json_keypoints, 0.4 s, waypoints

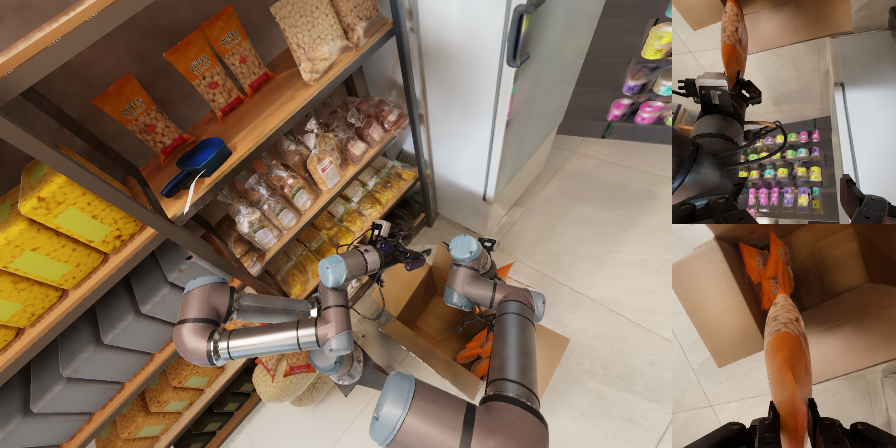R 573 37 785, 29 -20 -94, 31 95 -11, 24. L 438 209 1046, 83 -20 -52, 20 98 -6, 76. Camera 158 -98 1805, 18 60 -78, 69 -64 -34
{"right": {"points": [538.3, 60.6, 897.0, 566.7, 16.0, 787.1, 580.0, 57.2, 782.5]}, "left": {"points": [338.0, 233.1, 1108.4, 447.6, 255.5, 1043.7, 428.1, 162.1, 1049.1]}}

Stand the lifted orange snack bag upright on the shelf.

{"right": {"points": [562.5, 68.2, 1067.8, 586.3, 28.1, 955.1, 606.1, 66.5, 953.9]}, "left": {"points": [360.4, 180.2, 1037.2, 484.9, 181.0, 1008.9, 455.6, 98.8, 1012.3]}}
